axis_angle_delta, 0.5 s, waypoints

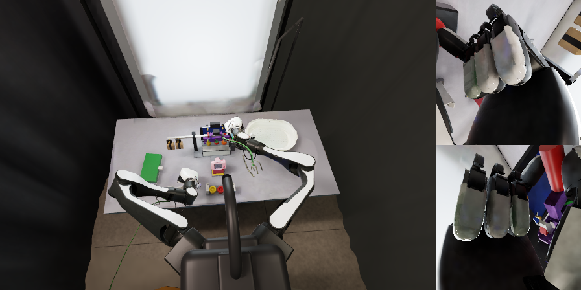R 523 -93 136, 0 18 -98, -100 -5 -1, 17, tips 33 90 71, 37 49 76, 25 72 2, 41 69 -11, 56 66 -23. L 274 178 41, -14 -17 -98, 99 -2 -14, 0, tips 30 -85 69, 30 -64 74, 11 -76 7, 25 -76 -5, 40 -76 -18. Camera -139 41 1219, 50 -3 -87, -5 -100 1

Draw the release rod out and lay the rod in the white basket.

right position: 0.3 -5.8 0.0; rotation: -0.79 -0.26 -0.56 0.8; gripper: 0.0; thumb: 0.0 0.0 0.0; index: 0.0 0.0 0.0; ring: 0.0 0.0 0.0
left position: -0.4 -0.1 -0.7; rotation: -0.22 0.96 0.18 1.6; thumb: 0.0 0.0 0.0; index: 0.0 0.1 0.0
